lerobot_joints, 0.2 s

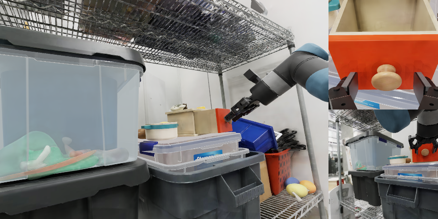R joints -219 -73 105 -162 -44 -40, 695 -158 312, 80 28 -53, 33 -94 -1, 58. Camera 276 345 287, 88 -47 12, -46 -88 -8
{"j1.pos": -218.8, "j2.pos": -73.5, "j3.pos": 105.2, "j4.pos": -161.6, "j5.pos": -43.8, "j6.pos": -40.3, "grip.pos": 68}

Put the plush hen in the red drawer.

{"j1.pos": -215.9, "j2.pos": -78.9, "j3.pos": 101.7, "j4.pos": -157.3, "j5.pos": -52.1, "j6.pos": -31.7, "grip.pos": 82}
